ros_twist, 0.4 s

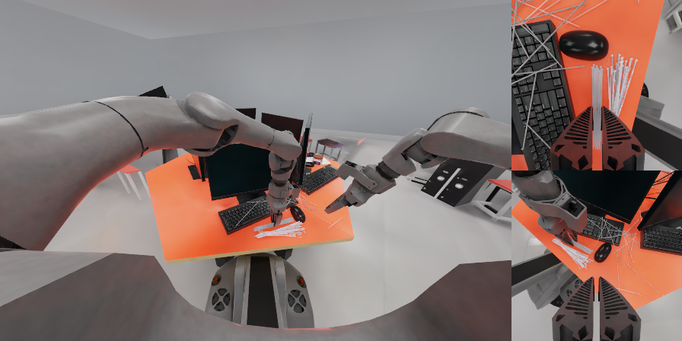R 188 -275 159, 27 30 -91, 74 -67 0, 10. L 226 -66 29, 1 1 -100, -95 -32 -1, 19. Base. Camera -241 25 587, 86 0 -50, 1 -100 1

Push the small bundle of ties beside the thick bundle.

right_twist: {linear: {x: 0.000, y: 0.000, z: 0.000}, angular: {x: 0.00, y: 0.00, z: 0.00}}
right_gripper: {position: 0.011}
left_twist: {linear: {x: -0.008, y: -0.012, z: -0.026}, angular: {x: -0.02, y: 0.01, z: -0.01}}
left_gripper: {position: 0.018}
cmd_vel: {linear: {x: 0.000, y: 0.000}, angular: {z: 0.000}}
